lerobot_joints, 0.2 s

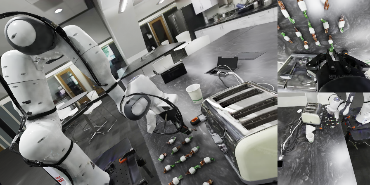R joints 15 20 -19 -151 -13 186 27, 482 -44 66, 25 -11 -96, 31 95 -3, 21. Camera 309 -533 512, 13 94 -31, 84 -27 -47
{"j1.pos": 14.7, "j2.pos": 20.5, "j3.pos": -19.3, "j4.pos": -150.8, "j5.pos": -12.5, "j6.pos": 186.1, "j7.pos": 27.1, "grip.pos": 24}

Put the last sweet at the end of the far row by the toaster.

{"j1.pos": 7.3, "j2.pos": 17.7, "j3.pos": -17.7, "j4.pos": -154.2, "j5.pos": -15.0, "j6.pos": 189.0, "j7.pos": 24.6, "grip.pos": 0}
